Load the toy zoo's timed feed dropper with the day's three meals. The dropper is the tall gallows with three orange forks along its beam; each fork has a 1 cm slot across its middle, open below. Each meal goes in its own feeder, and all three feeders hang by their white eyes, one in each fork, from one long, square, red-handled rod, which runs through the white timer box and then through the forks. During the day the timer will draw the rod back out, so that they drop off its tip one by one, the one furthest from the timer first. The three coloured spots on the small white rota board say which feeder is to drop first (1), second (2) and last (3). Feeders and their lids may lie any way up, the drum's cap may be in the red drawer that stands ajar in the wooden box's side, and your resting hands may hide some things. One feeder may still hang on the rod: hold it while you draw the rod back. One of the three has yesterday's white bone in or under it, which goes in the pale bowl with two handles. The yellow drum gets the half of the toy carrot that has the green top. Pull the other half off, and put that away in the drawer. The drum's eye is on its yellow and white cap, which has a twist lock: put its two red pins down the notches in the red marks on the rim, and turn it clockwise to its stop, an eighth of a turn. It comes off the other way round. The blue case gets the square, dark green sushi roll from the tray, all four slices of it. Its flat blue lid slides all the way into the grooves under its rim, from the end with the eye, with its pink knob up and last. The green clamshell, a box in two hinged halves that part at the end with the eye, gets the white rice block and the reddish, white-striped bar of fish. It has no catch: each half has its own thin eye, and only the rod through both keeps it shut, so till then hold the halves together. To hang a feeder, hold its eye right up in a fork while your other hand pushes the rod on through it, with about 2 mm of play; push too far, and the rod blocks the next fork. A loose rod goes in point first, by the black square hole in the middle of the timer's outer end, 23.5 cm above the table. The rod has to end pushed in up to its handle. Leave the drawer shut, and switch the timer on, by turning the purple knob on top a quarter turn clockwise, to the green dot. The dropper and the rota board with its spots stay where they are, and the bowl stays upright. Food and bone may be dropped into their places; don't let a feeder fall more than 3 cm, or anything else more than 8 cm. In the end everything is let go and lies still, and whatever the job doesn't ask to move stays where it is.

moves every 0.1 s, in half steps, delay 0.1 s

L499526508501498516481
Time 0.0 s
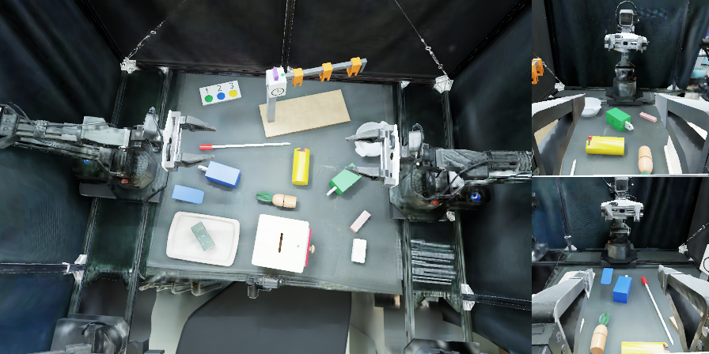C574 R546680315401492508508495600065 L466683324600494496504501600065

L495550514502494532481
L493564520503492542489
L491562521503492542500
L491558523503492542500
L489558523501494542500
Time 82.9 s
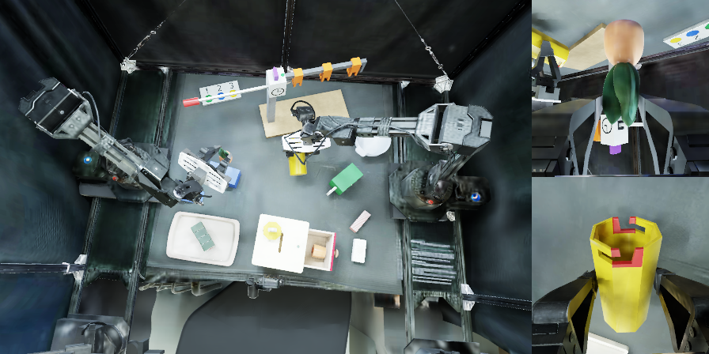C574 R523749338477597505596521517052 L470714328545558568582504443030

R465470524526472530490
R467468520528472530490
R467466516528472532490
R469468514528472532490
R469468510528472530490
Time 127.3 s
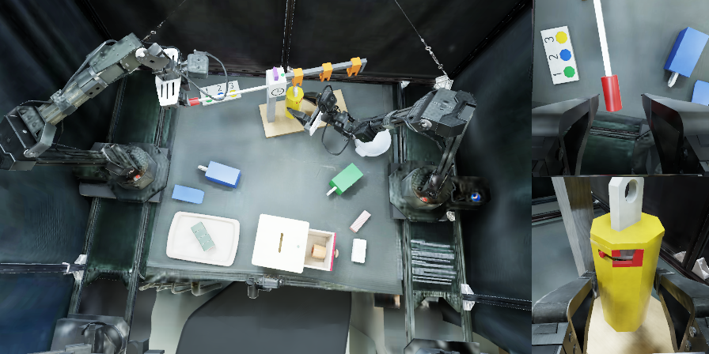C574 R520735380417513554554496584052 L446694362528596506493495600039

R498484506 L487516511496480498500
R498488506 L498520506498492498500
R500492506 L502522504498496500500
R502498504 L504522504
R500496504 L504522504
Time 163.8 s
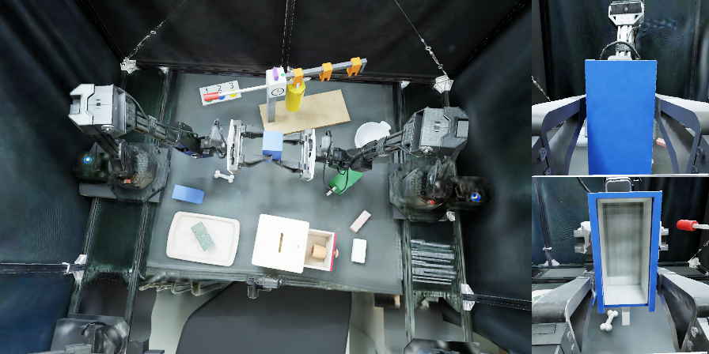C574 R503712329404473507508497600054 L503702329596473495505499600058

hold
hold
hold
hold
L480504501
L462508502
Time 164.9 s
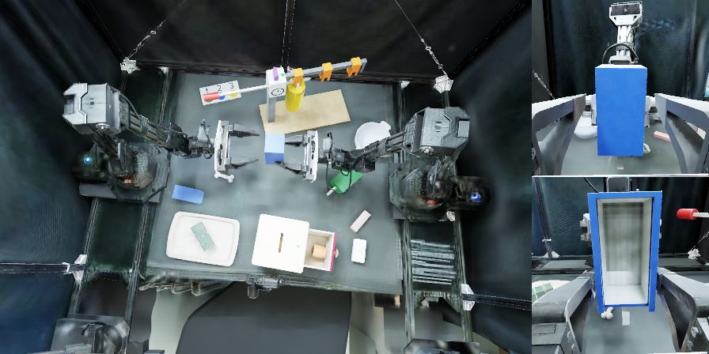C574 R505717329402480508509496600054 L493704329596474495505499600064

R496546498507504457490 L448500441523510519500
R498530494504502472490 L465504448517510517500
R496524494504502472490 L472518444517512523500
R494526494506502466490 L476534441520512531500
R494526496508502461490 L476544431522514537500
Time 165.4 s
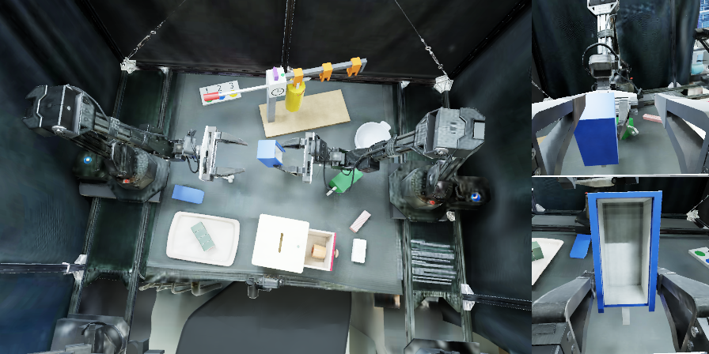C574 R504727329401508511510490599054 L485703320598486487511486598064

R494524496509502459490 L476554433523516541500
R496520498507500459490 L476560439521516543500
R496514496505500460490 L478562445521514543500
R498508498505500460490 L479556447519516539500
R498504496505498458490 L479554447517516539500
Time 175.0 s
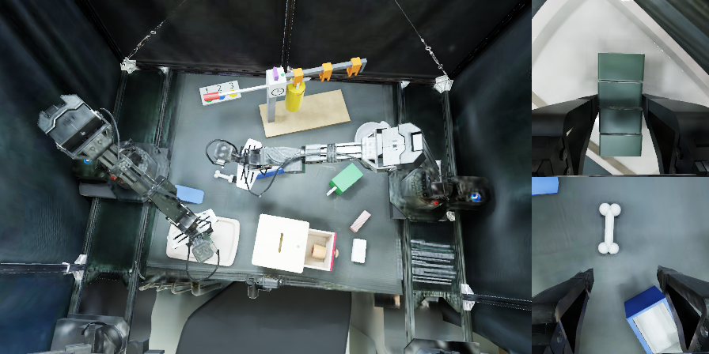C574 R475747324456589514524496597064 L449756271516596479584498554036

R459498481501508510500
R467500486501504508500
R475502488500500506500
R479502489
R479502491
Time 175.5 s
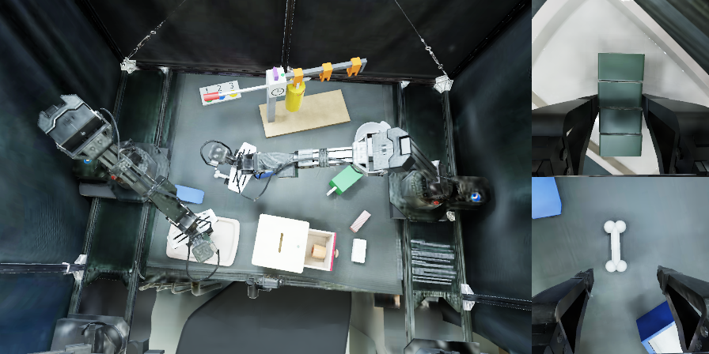C574 R470750323454587517530498595064 L449756271516596479584498554036

R477502491500500506500
R480502493
R483498491
R485490491
R487488491
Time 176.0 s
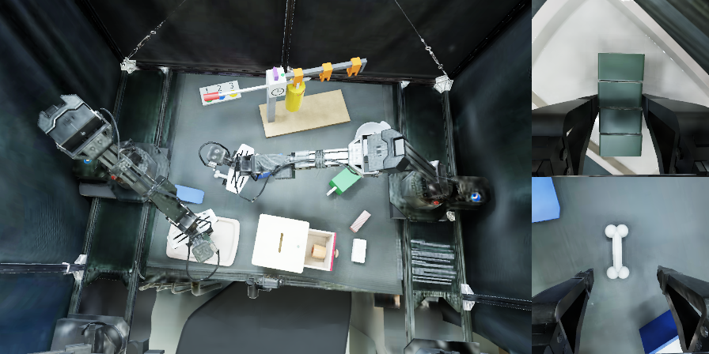C574 R468752323453587517530498595064 L449756271516596479584498554036

R487488491
R489488491
R489488491
R489486491
R489486491
R489486491
R490486493
R489486491
R490488493
R494492492
R496494496
R498496496
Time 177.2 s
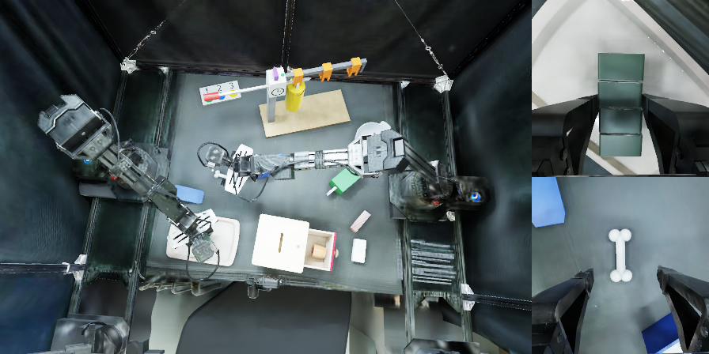C574 R467751323452586517530498595064 L449756271516596479584498554036

hold
hold
hold
R498496496
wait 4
R496512500500502500476
R492522503500502500476
R488530503500500500486
R488534505
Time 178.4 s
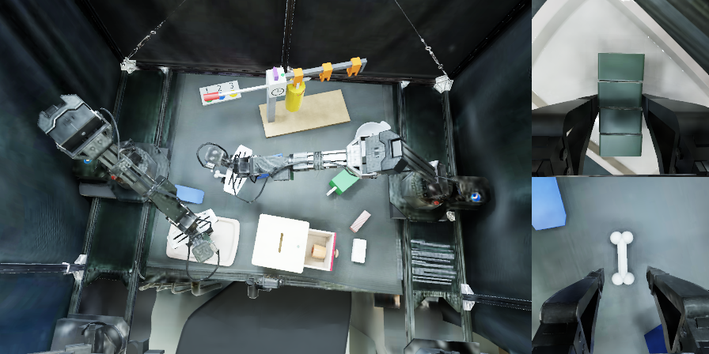C574 R466753323452586517531498595041 L449756271516596479584498554036

R488530505
R490528505
R490520507
R494514506
R495512508
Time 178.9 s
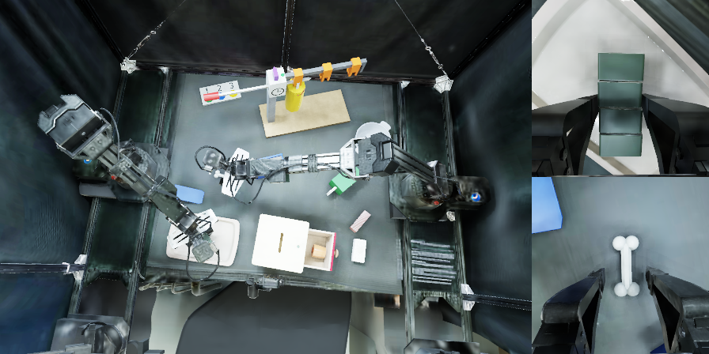C574 R464758322452586517530498595040 L449756271516596479584498554036

R495514508
R495518508
R495516508
R495510510
R499506510
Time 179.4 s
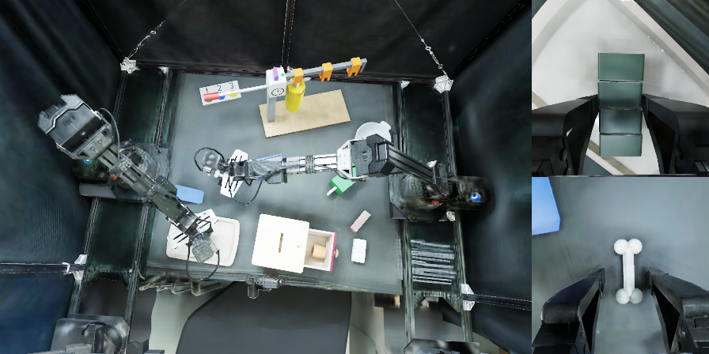C574 R462761322452586517530499595040 L449756271516596479584498554036

R499502510
R501504510
R501502510
R501502510
R501502510
R501502510
R501502510
R501502510
R501502510
R501502510
R500502506
R500500506
R500500506
R500500506
R500500506
R500500506
R500500506
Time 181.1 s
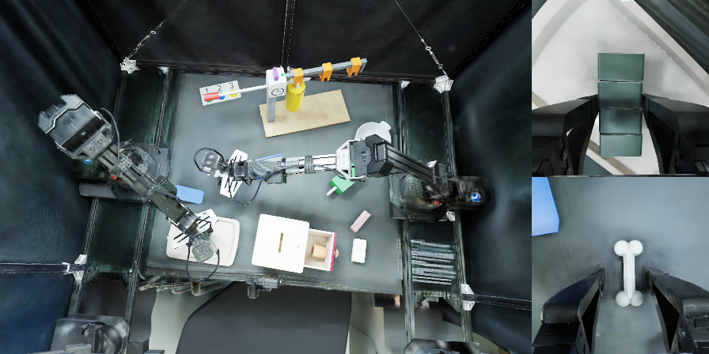C574 R462762323452586517530499595040 L450756271516596479584497553036

R500500504
hold
R500500500500500500460
R500500500500500500460
R500500500500500500474
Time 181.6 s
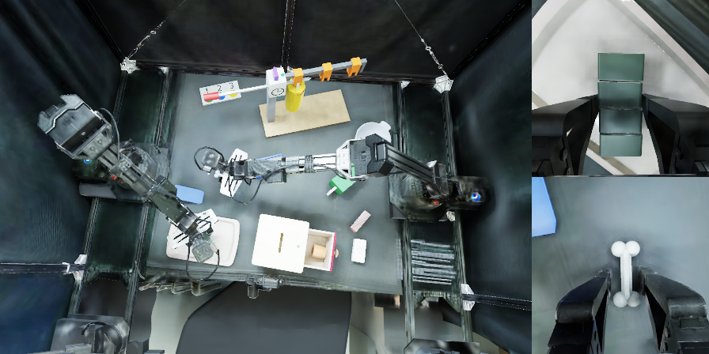C574 R462762323452586517531499595018 L450756271516596479584497553036

R500500500500500500490
R500500500500500500490
R500500500500500500490
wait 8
R500480500
R500462500
R504444502
R506428504498502502490
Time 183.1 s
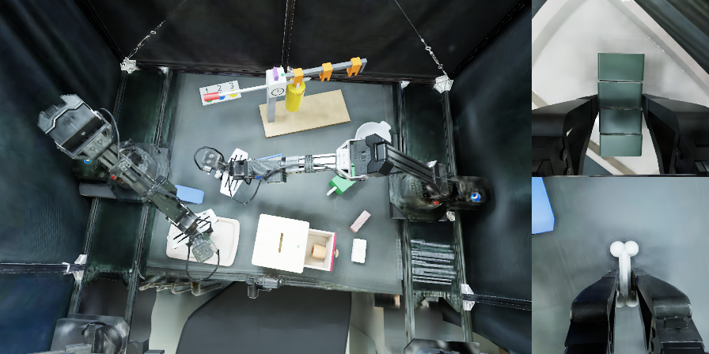C574 R463761323454587517531498595010 L450756271516596479584497553036

R527418510494506500490
R549420517492508497490
R557436518494508494490
R567448520492510493490
R575456515491512491490
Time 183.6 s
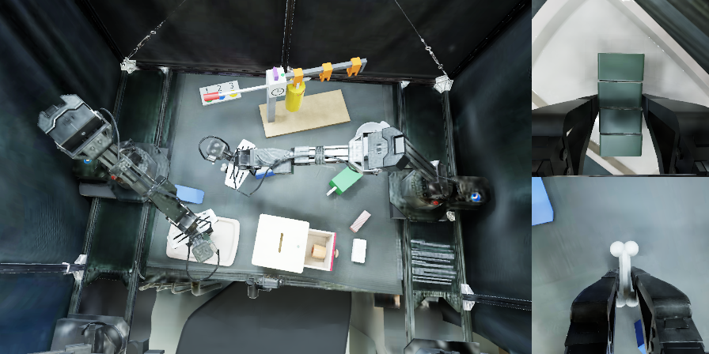C574 R471750326457589516535500594010 L450756271516596479584497553036

R567460514492510493490
R569466514492512493490
R577468515491514491490
R571472512492512493490
R573474513492512493490 L500486500
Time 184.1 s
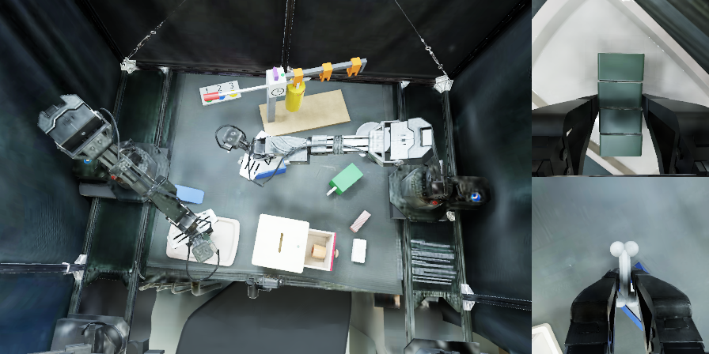C574 R485744330465593514542503591010 L450756271516596479584497553036

R579478513491514491490 L502470498
R575482511491514491490 L502466498
R579484513491516491490 L506462496
R583486511491516489490 L508460495498498498490
R585488513491516489490 L510460495
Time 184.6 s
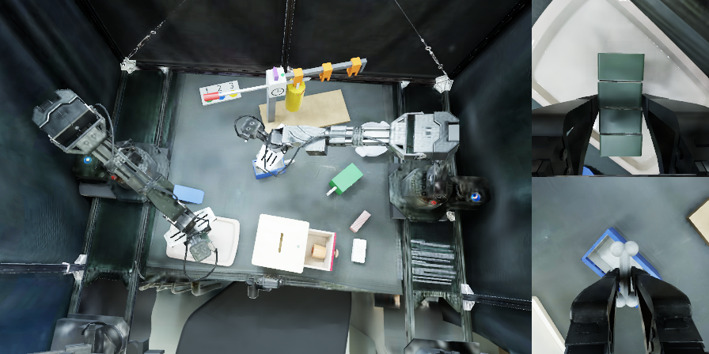C574 R501740333473596511551504586010 L448751272515597480585498553036

R585490513491516489490 L525468508498488498490
R589494512491518489490 L537476522498478500490
R589496510491518489490 L548480531498472500490
R591496512491518489490 L550484535500472498490
R591498512491518487490 L550484537500472498490
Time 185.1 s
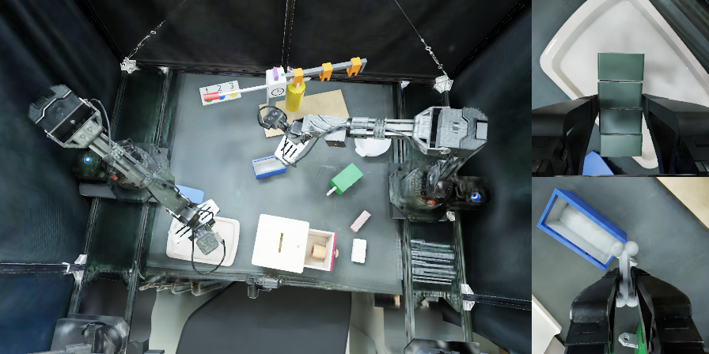C574 R518738337481598509561505579010 L453746276517597481578498563035

R593500514491520487490 L550484537500472498490
R565502506493514490490 L540486524498480498490
R565504506493514490490 L540488526498480498490
R574504505493516490490 L542488531500478498490
R589504510491522489490 L551488541500472500490
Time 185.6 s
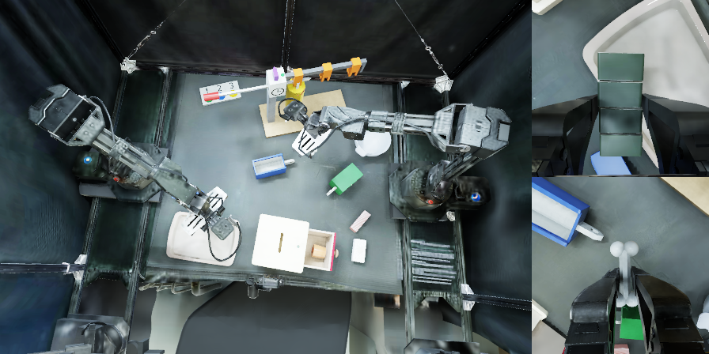C574 R533737340489599506569504572010 L461744284520597485566498575035

R565506508493516490490 L540492528500480500490
R567508506493516490490 L540492530500480500490
R577508507493518490490 L542492533500478500490
R589508510493522488490 L551492545500472500490
R565508508495518492490 L540494534500480500490
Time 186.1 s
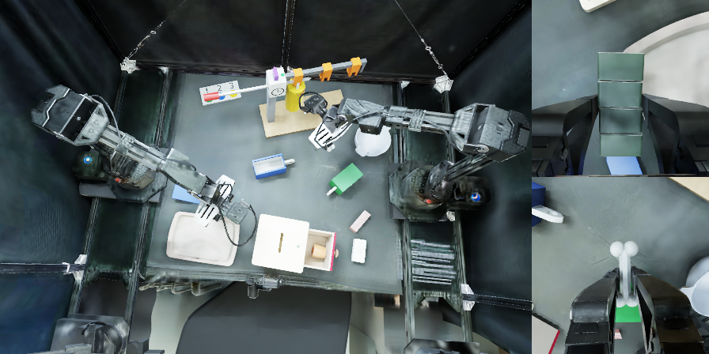C574 R548736343494600504578502562010 L469742292523597488552498586035

R565510506494518492490 L540492534502480500490
R574510505494520492490 L544490537502478500490
R589510510493524490490 L551490547502472498490
R567510506494518492490 L538492534500480498490
R565510506494518492490 L542490535500480498490
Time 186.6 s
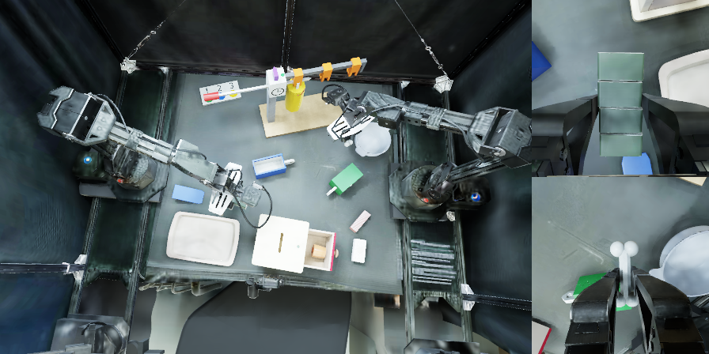C574 R562736347498600502587501550010 L477741301524597493536498593035

R574512505494520492490 L549488541500476500490
R579512509495522492490 L551488547500474500490
R581514511496524494490 L553488551500472500490
R585514511496524496490 L555486553502470498490
R573514507496520496490 L549486545502474498490
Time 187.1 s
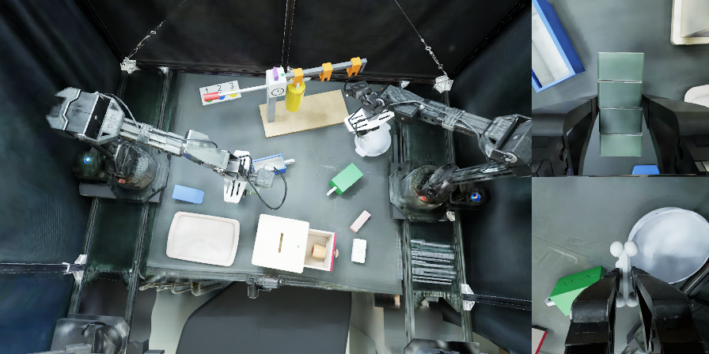C574 R577736350499600501593500536010 L485739310525597497518498598035

R571518508498522498490 L551486549502474498490
R575522507500522498490 L556484555500470498490
R554520503500516498490 L543488541500478498490
R530534496496508496490 L543488545500476498490
R511548489496502496490 L545486545500472498490
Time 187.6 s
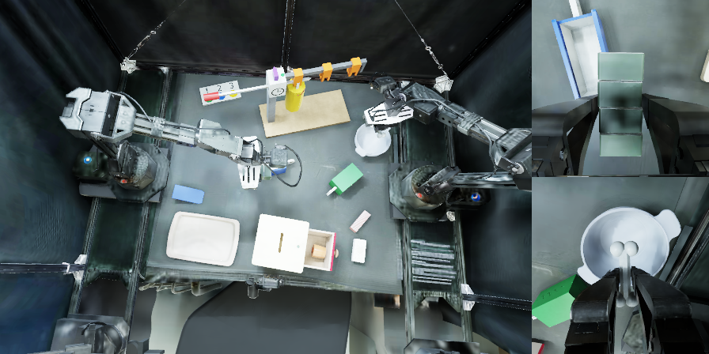C574 R590737354499600504598500521010 L493737321525597503499498600035

R509546487494500496490 L541486541500476498490
R509546487494500496490 L537492540502478498490
R509548485492500495490 L532498534502480498490
R509548487494500494490 L532500530500482498490
R507538488494500496490 L526498524500486498490
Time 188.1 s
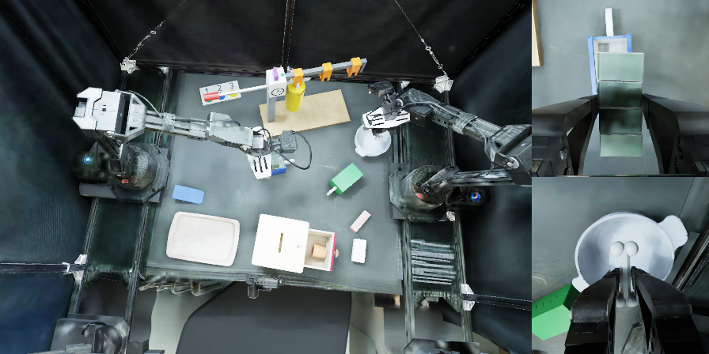C574 R590744354498600504598501521010 L500736328524597507481498598035

R507536488494500496490 L519502515500492496490
R507534486494500496490 L512506507
R509534485492500495490 L510512503
R511534483492500495490 L506518504
R511534483492500495490 L502520504
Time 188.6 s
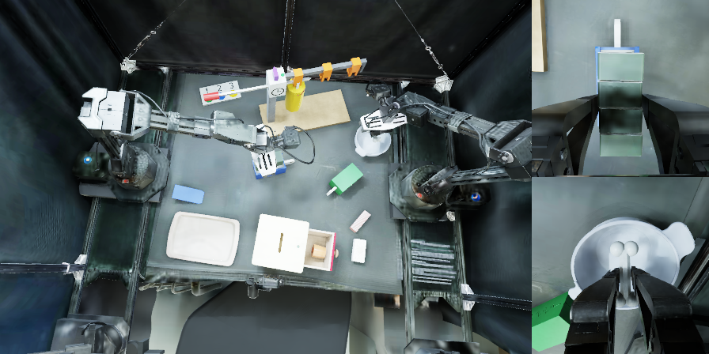C574 R590748355498600505598501521010 L502737330525596507477499597035

R509534485494500496490 L500520506
R509528485494500496490 L500514504
R509520483494500496490 L502510504
R511518483492500495490 L502506504
R511516483492500495490 L502504504
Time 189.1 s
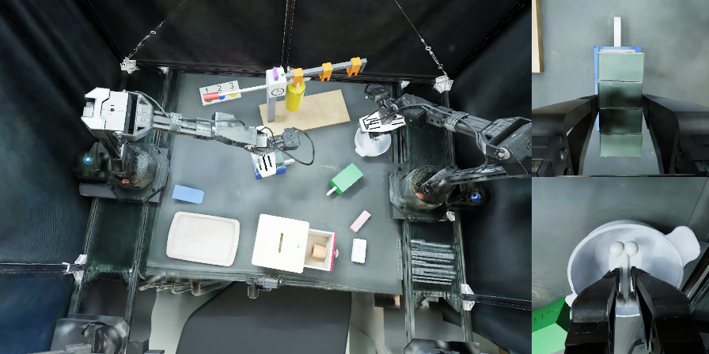C574 R590751355498600505598501521010 L502740330525596507477499597035

R511516483492500495490 L500502504
R509516485494500496490 L502502504
R509516485494500496490 L502502504
R509514485494500496490 L502502504
R509514483494500496490 L502502504
R509514483494500496490 L502502504
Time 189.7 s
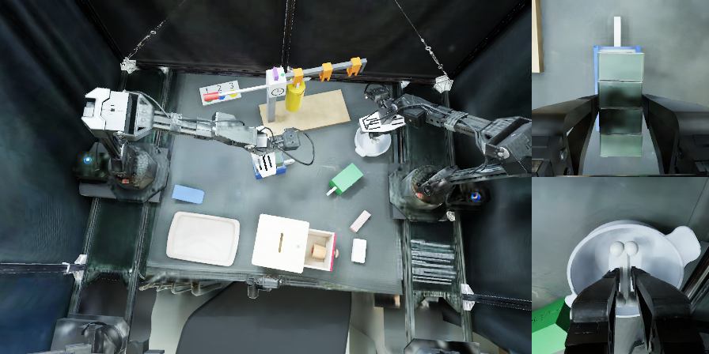C574 R590751355498600505598501521010 L502740330525596507477499597035

R509514483494500496490 L502502504
R509514485494500496490 L502502504
R509514485494500496490 L502502504
R509514483494500496490 L502502504
R509514483494500496490 L502502504
R509514485494500496490
R509512485494500496524
R509512485494500496524
R507512486494500496518
R507512486494500496500
R509512485494500496500
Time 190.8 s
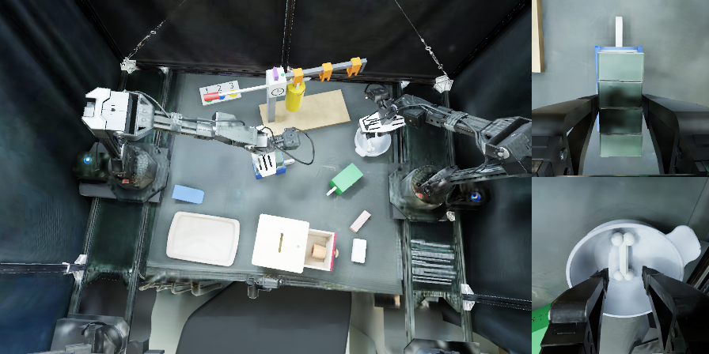C574 R590751354498600504598501521033 L502740331525596508477498597035

R509512485494500496500
R507512486494500496500
R509494485494500496500
R509474485494500496500
R505460488494500496500
R503454492
R501454492
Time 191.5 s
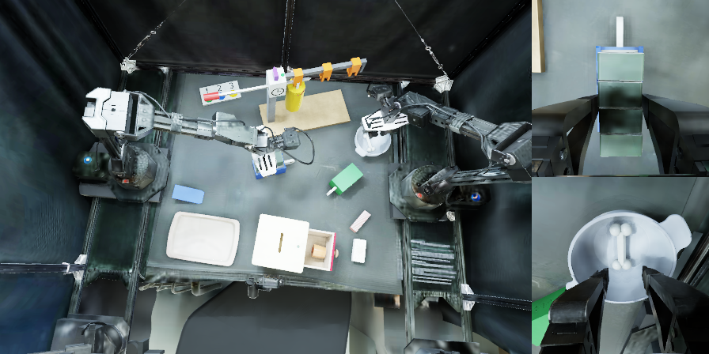C574 R591746353499600503598500521033 L502740331525596508477498597035

R500454494498500498500
R477468491508490505500
R455482487519480513500
R439496480523474517500
R440506476523472517500
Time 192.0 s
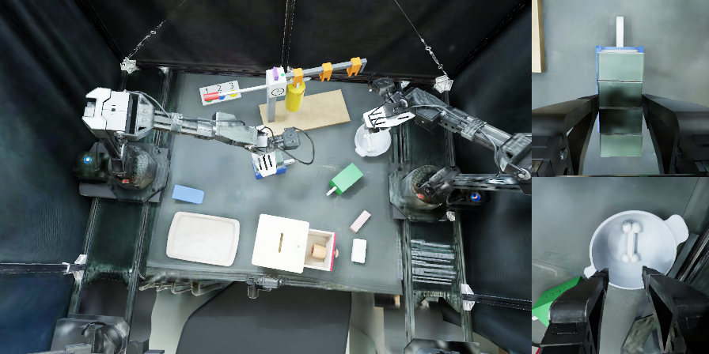C574 R586736353493599512596504528033 L502740331525596508477498597035

R446512473523472517500
R448514473523474519500
R450514473523474521500
R452516473523474521500
R454516473521474521500
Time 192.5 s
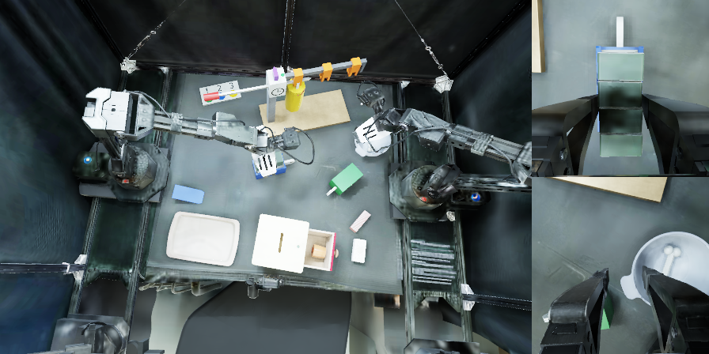C574 R572735350472591530587511548033 L502740331525596508477498597035

R456516473521472521500
R460516472521472521500
R464514474521472521500
R466512476519472521500
R468512476519472521500
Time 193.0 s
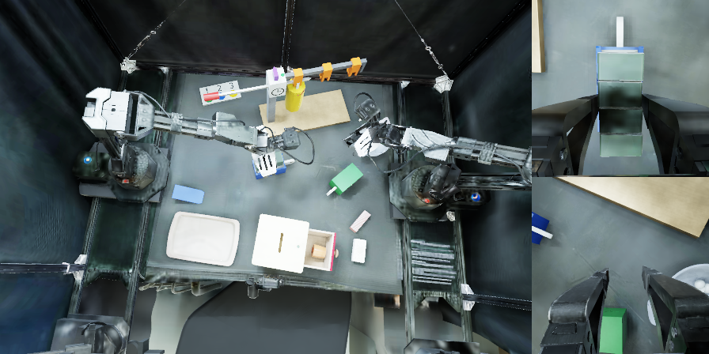C574 R562734346448576538573516567033 L502740331525596508477498597035

R470512476519472521500
R472510474519470521500
R476510473519468519500
R478508475519468519500
R481508479519468517500
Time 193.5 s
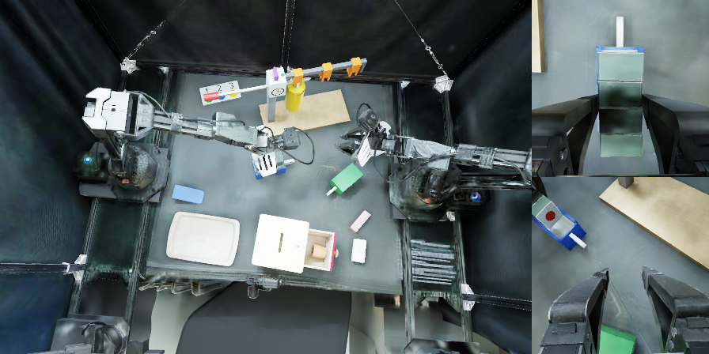C574 R554731343426557536552515584033 L502740331525596508477498597035

R483508479517468515500
R486508477515466513500
R488506475513466513500
R490502477509464513500
R492502474509462513500
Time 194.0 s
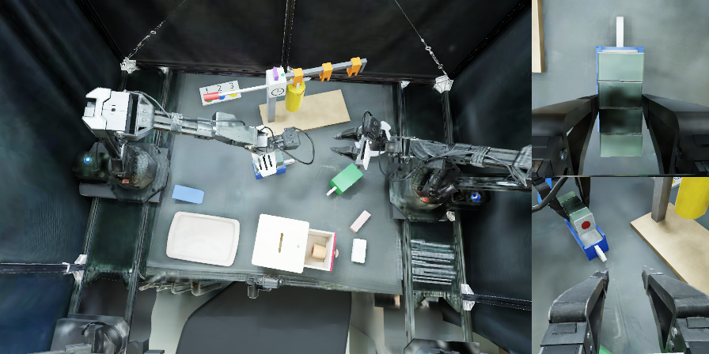C574 R549727339411539523527505596033 L502740331525596508477498597035

R496500476507462512500
R496494476505462514500
R499486482505462516500
R501482486505462516500
R503492490501476508500
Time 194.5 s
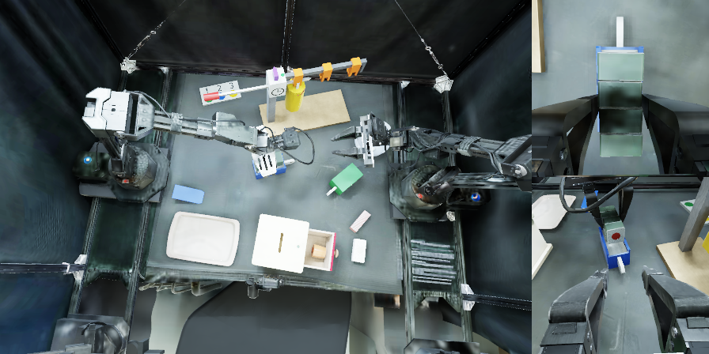C574 R548722335403526498497498600033 L502740331525596508477498597035

R504504494498488502500
R502512494496496498500
R500512496494500498500
R500514498494500498500
R500512500494500498500
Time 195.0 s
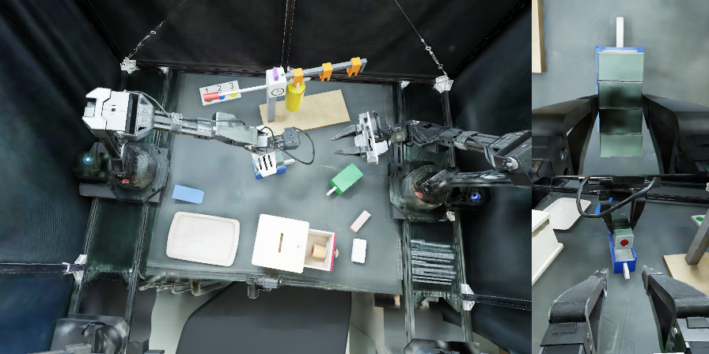C574 R548720335403523491489495599033 L502740331525596508477498597035

R502512498492500499500
R502512500492502497500
R502512500494502496500
R500512500494502496500
R500512500492502499500
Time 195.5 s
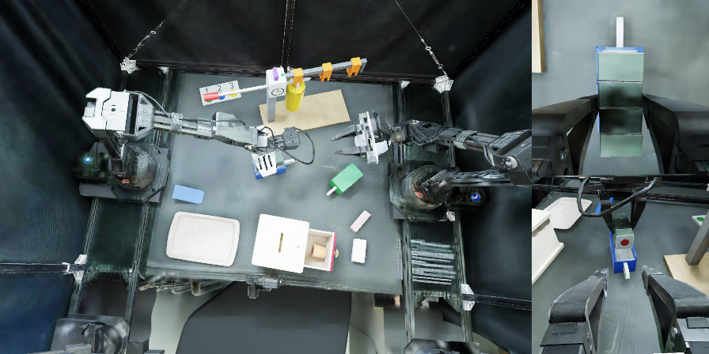C574 R548721335403523490489494599033 L502740331525596508477498597035

R500512498492502499500
R502512498494502498500
R502512498492502499500
R502512498492502499500
R502512500494502496500 L500508500
R502512500494502496500 L502516500
R502512498494502498500 L502522500
R500512500492502499500 L500528502500500504490
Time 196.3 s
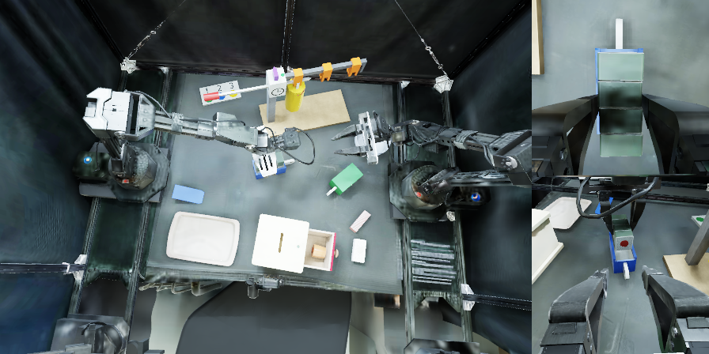C574 R548721335403523490489494599033 L503741331526596508477499597035

R500512500492502499500 L496528502
R502512498492502499500 L496526502
R502512498492502499500 L496520502
R502512500494502496500 L494522500
R502514498494502496500 L492524501
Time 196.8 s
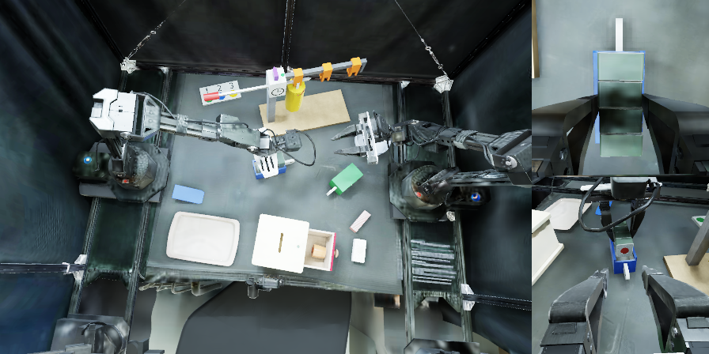C574 R548720335403522490489495599033 L504745331525596508477498597035

R502512500494502496500 L492526501
R502512498492502499500 L492520501
R502512498494502498500 L492514501
R502512498492502499500 L492510501
R500512500492502499500 L492510501
